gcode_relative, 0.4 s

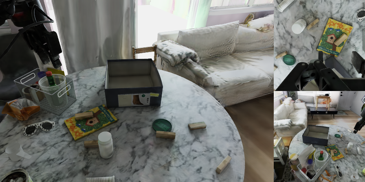R 486 -42 343, 13 -9 -99, 1 100 -8, 55. Camera 243 -503 576, 68 45 -58, 57 -82 2

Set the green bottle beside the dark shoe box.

G91 G1 X16.4 Y42.0 Z-16.8 A0.6 B1.6 C3.9 S55.3
